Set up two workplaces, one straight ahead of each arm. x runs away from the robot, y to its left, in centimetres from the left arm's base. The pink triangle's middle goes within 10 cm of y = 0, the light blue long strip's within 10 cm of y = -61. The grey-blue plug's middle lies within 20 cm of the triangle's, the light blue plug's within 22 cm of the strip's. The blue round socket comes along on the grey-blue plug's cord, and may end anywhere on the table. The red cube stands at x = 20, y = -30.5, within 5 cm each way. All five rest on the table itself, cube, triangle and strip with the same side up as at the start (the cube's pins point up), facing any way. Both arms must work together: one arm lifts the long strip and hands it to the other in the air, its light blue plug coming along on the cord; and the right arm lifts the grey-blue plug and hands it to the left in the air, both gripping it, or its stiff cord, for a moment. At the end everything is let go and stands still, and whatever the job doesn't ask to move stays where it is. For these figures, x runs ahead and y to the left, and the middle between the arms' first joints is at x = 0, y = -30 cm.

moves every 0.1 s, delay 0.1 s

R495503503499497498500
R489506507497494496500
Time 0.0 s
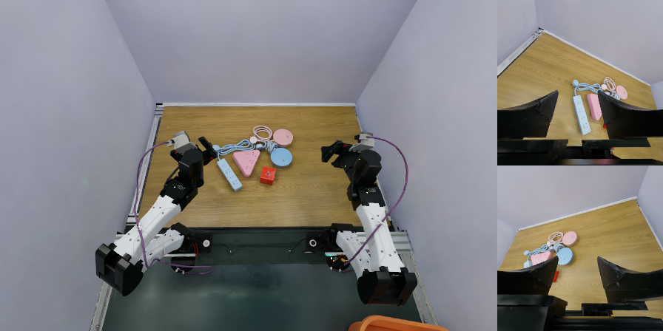C561 R585682369491523597595532502083 L456682369484520597591464522083

R480511513495488492500
R472513518493483490500
R465509522494479488500
R463502524496477487500
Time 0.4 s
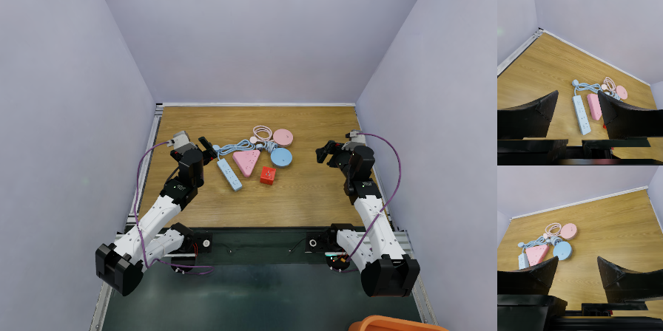C561 R581690372484533593596527507083 L456682369484520597591464522083

R461500525497476486500
R461501524497475486500
R461504523496475486500
R461506523495475486500
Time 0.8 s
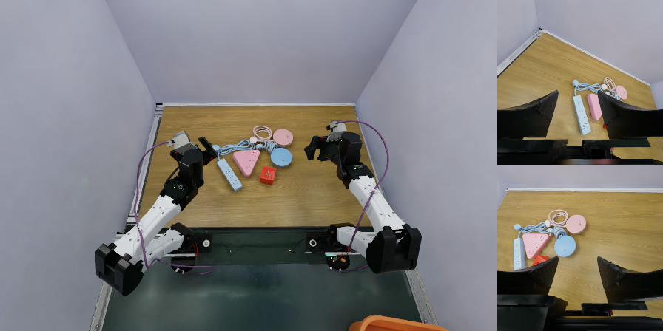C561 R571695379469544584595517526083 L456682369484520597591464522083

R461507522495475486500
R461508522494475486500
R461510520494474486494
R461511520493474486494
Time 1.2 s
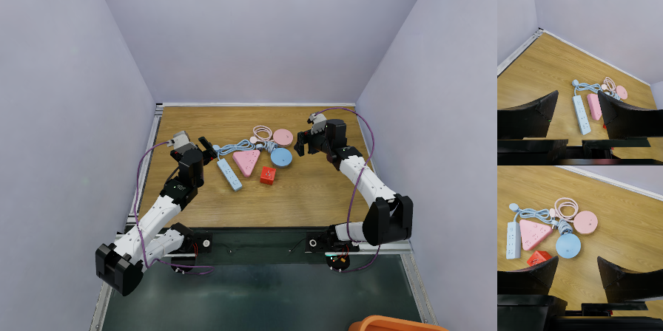C561 R560700387458556572589508546082 L456682369484520597591464522083

R461512518493474486492
R462514517492474487500
R462514515491474487494
R463515514491474487500
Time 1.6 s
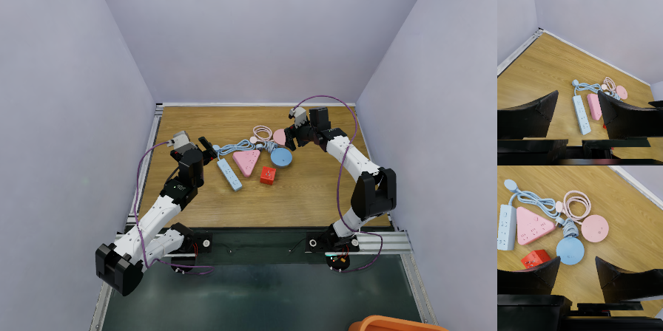C561 R550705395452567556577501564074 L456682369484520597591464522083

R473510506493481490500
R476512502492481491500
R479511499492483491500
R480507502494485493500
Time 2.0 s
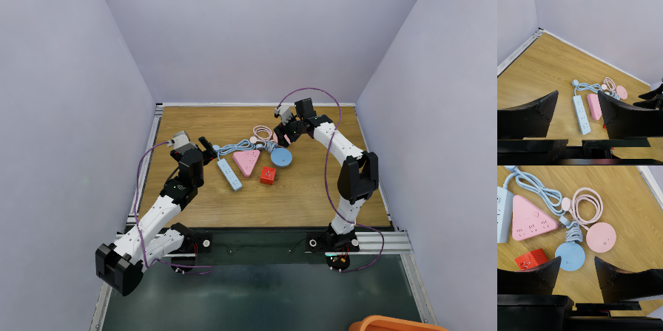C561 R542710401451576542564498577071 L456682369484520597591464522083

R482512499494486494500
R486514493494489495500
R488511496495490497500
R488508497496492498500
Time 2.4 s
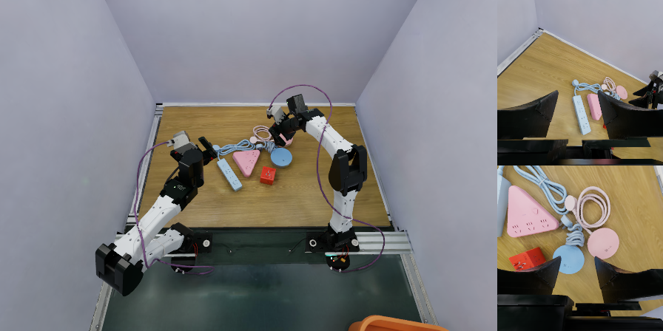C561 R539714402452581533555498583071 L456682369484520597591464522083

R487506498497492499500
R488502497498494499500
R488502497498494500500
R488503497498494500500
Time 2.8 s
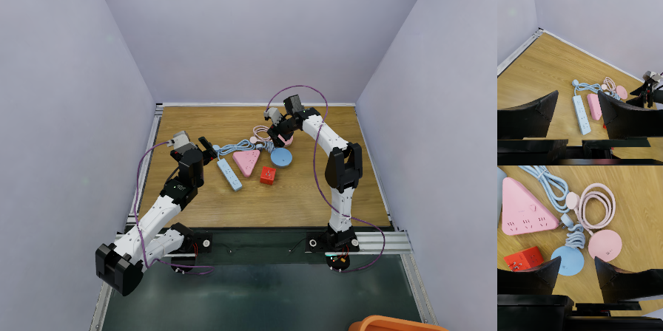C561 R538717403453583529552499585071 L456682369484520597591464522083

R488504498498494499500
R489504498498494500500
R490502496498495500500
R491499496498496501500
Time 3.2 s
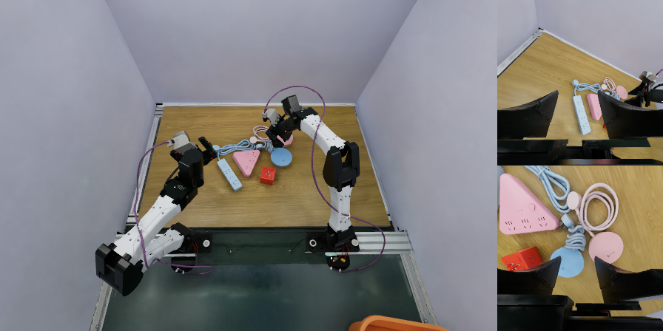C561 R537719403454584527549499587071 L456682369484520597591464522083

R491496497499497501500
R491496497499497501500
R491496497499497501500
R491497497499497501500
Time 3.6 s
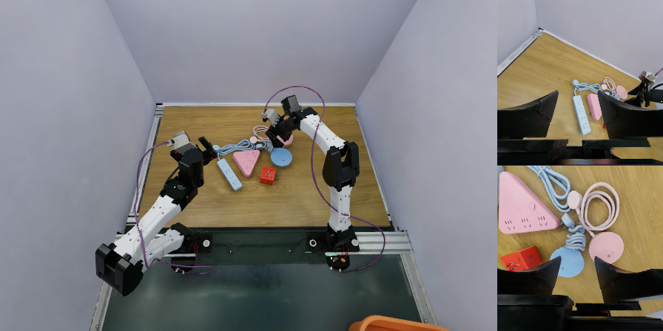C561 R537719403454585527549499587071 L456682369484520597591464522083

R491497497499497501500
R491498497499497501500
R491498497499497501500
R491498497499497501500
R491498497499497501500
R491498497499497501500
R492498497499498501500
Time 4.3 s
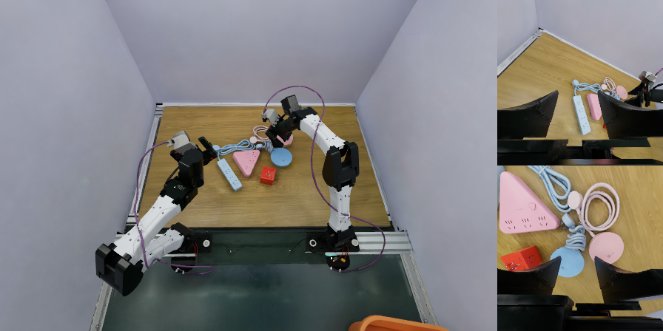C561 R536719403454585526548499588071 L456682369484520597591464522083

R495498497
R498499498
hold
hold
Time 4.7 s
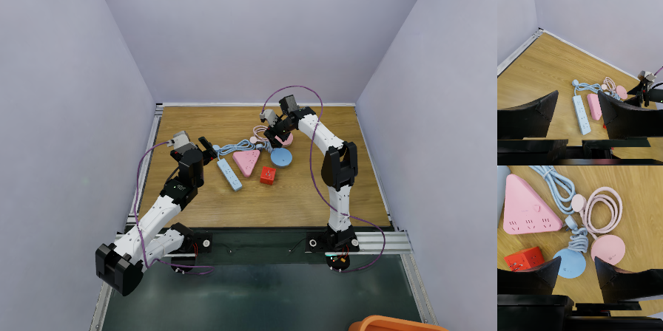C561 R534719402453585525547500588071 L456682369484520597591464522083

hold
R497508501
R495516501500502501500
R492527502500503501500
R490534503500504501500
R492530502500504501500
R494527505500505500500
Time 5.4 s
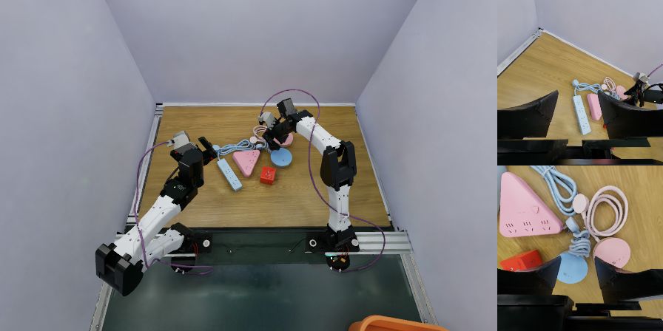C561 R532724402453585524547501588071 L456682369484520597591464522083

R496522505501505500500
R497517506502505500500
R499519504501504500500
R501519503501504499500
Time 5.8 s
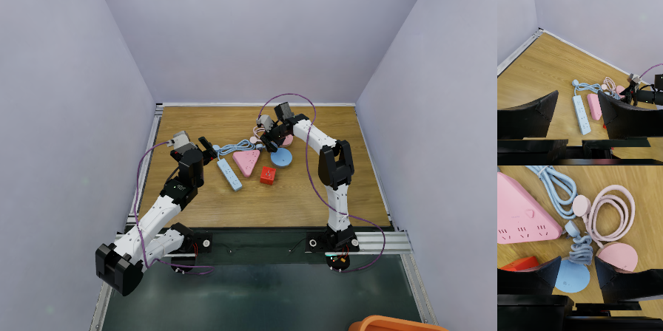C561 R530729403452584525548501588071 L456682369484520597591464522083

R502516503501504499500
R502517502500504498500
R502516502501503498500
R502516502501503498500
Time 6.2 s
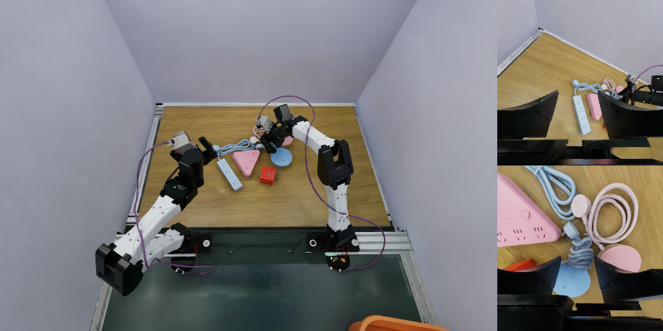C561 R530732403452584526549501587071 L456682369484520597591464522083

R503517501500503498500
R503518501500503498500
R503516501500503499500
R504514500500503499500
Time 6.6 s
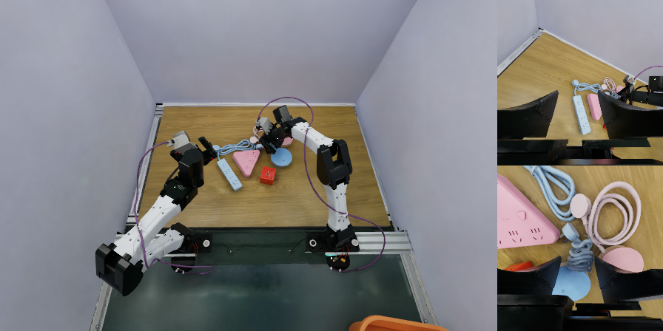C561 R529734404452584526549501587071 L456682369484520597591464522083

R504511500500503499500
R504510500500503498500
R504509500500503498500
R504509500500503498500
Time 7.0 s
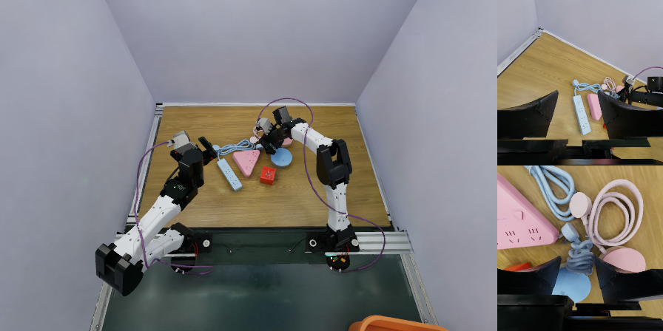C561 R529735404452584526549501587071 L456682369484520597591464522083

R504509500500503499500
R504509500500503499500
R503508499500503499500
R503506500
R503505500
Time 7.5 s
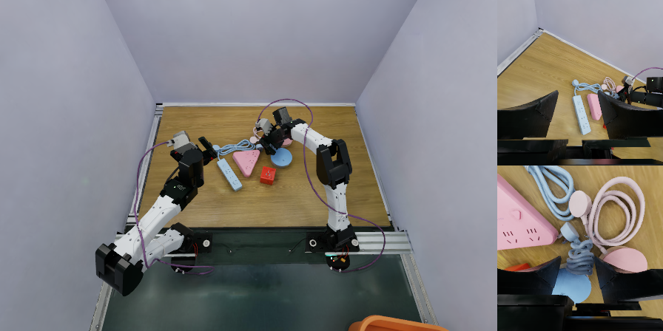C561 R530736404452584526549501587071 L456682369484520597591464522083

R503505500
R503505500
R503505500
R503505500
R503505500
R503504500
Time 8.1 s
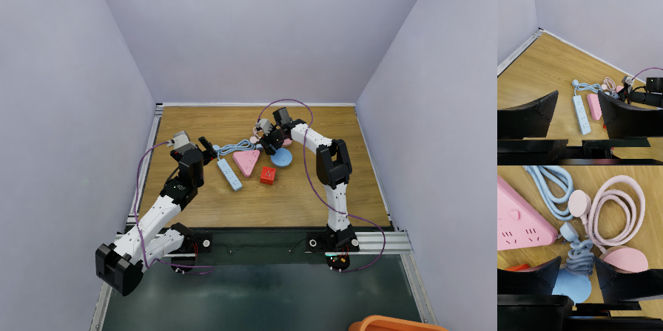C561 R530736404452584527550501587071 L456682369484520597591464522083

R502502500
hold
hold
hold
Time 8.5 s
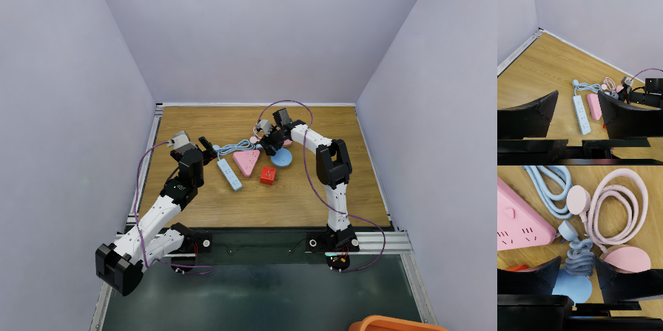C561 R530737403453584527551501586071 L456682369484520597591464522083

hold
R500499500500500500460
R500499500500500500460
R500499499500499500460
R500499498499499500460
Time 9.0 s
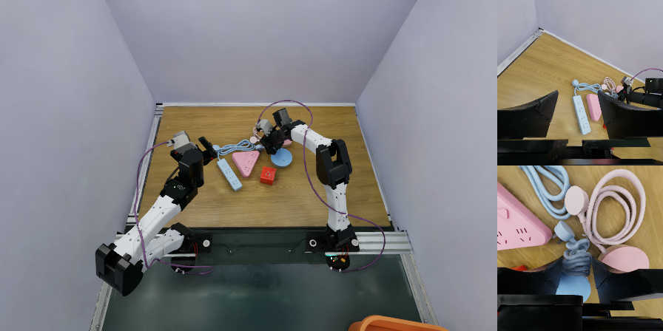C561 R530737404454584528552500586058 L456682369484520597591464522083

R500499498499499500460
R500499498499499500460
R500499498
R500499498
R499489496 L502498500500503502500
R498478493 L505495500501507504500
R497466491 L510491500501513507500
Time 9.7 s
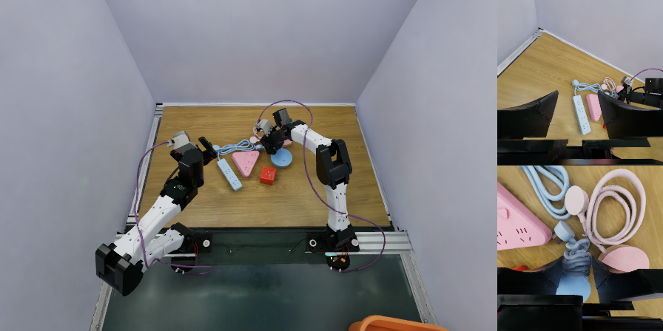C561 R530737404454584528552500586058 L456682369485520597591464522083

R496455489 L513487500502518510500
R493441490502498502490 L515483501503522513500
R492429492504498505490 L517479501504524514500
R491419493507496508490 L519476501505525514500
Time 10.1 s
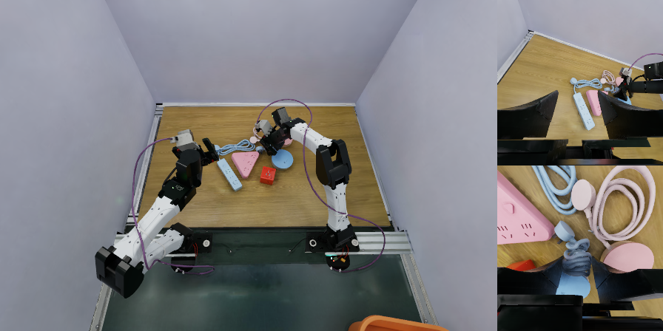C561 R531735400456587523551503586058 L459682369498521598596473508083

R491425496508497509490 L515475501505519510500
R490421497509495511490 L515473501505519509500
R491432498508495510490 L511477500505515507500
R491428496508494511490 L512478500504517509500
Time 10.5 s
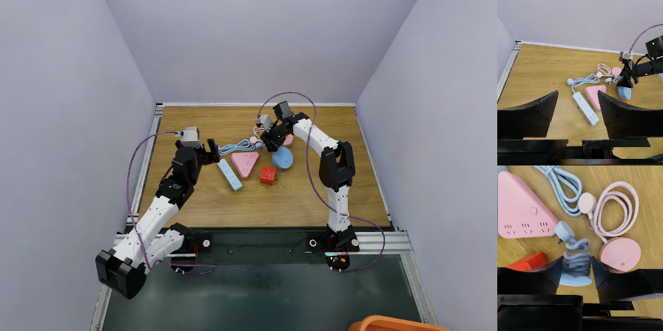C561 R530724399454586523550504587058 L463679369514520597598483489083

R491422495509493511490 L514478500504520510500
R493428496509494511490 L512480500504516508500
R494432498509495510490 L510482501504513506500
R492430494509494511490 L512484500504515507500
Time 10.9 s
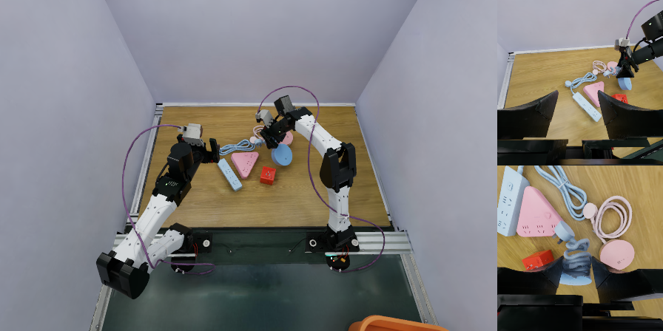C561 R528716398449583522547505588058 L466676369527520594596490475083

R489426490509493512490 L514483500504518510500
R489430490509493512490 L511481501504516508500
R482427485511491514490 L514481500505518509493
R476425480511489516490 L515482499505520510493
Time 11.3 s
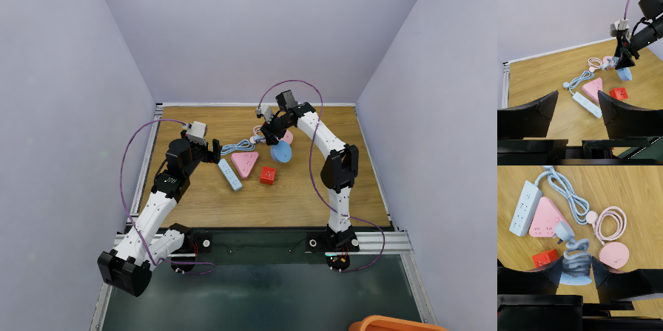C561 R526708397445581522544506590058 L469674369538522590593497462082

R478433482511490515490 L512485499504516508495
R480438485511492514490 L509485499504513506500
R477438483511491515490 L510487498504514507495
R471437480512491516490 L513486499504518509495
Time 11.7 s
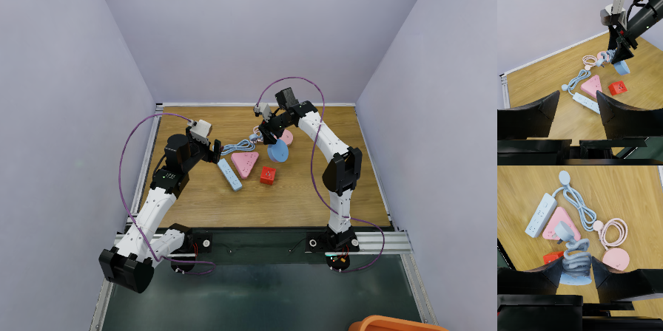C561 R522700393438576520538507592058 L472673369548524584586504450076

R472440481511491516490 L512485501505516508500
R468438479512490517490 L513486500505519510494
R468438479511490518490 L514487498505521511494
R476446484510493516490 L511487498504518509495
